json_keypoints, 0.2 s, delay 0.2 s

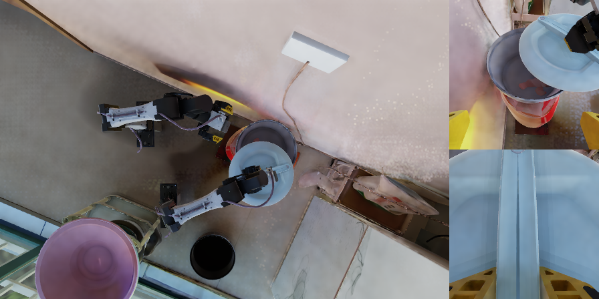R 430 -145 556, 53 1 -85, 3 -100 0, 26. L 343 79 666, 63 -51 -59, -62 -78 1, 93. Camera 313 13 1997, 0 -2 -100, 96 -27 1
{"right": {"points": [366.5, -147.1, 658.0, 429.8, -122.3, 556.5, 431.0, -168.5, 556.4]}, "left": {"points": [267.3, 140.0, 736.6, 307.9, 34.8, 666.6, 378.4, 123.6, 665.9]}}

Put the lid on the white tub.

{"right": {"points": [391.6, -105.0, 663.2, 457.6, -89.6, 563.6, 459.1, -109.5, 563.5]}, "left": {"points": [267.3, 139.9, 736.6, 307.8, 34.5, 666.6, 378.5, 123.5, 665.9]}}
